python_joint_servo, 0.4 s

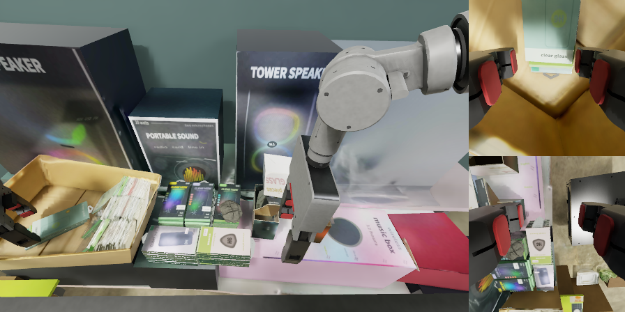R joints 35 91 143 87 132 -62 -18, 407 -162 259, 0 0 -100, -99 13 0, 106. L joints -115 -27 117 -86 -59 82 47, 526 746 83, 13 10 -99, -84 -52 -17, 106. Torso joints 553. Base. Camera 133 1 803, 74 -2 -67, -1 -100 2
right.servo_j([0.602, 1.595, 2.495, 1.510, 2.309, -1.079, -0.318])
right.gripper.move(0.106)
left.servo_j([-2.012, -0.470, 2.048, -1.493, -1.027, 1.425, 0.815])
left.gripper.move(0.106)
torso.move(0.553)
base.move(0.000, 0.000, 0.000)

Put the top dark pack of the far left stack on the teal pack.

left.servo_j([-2.084, -0.501, 2.075, -1.439, -1.030, 1.464, 0.844])
base.move(0.000, 0.000, -0.001)
